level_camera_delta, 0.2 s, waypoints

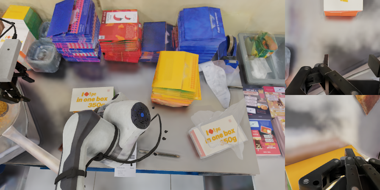R -208 699 211, -60 77 21, -80 -57 -21, 0. L -403 600 284, 27 96 1, 6 -1 -100, 72. Camera 753, 1 91 41, 100 -1 0

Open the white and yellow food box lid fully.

R496509510504500497500 L500501501501500499499
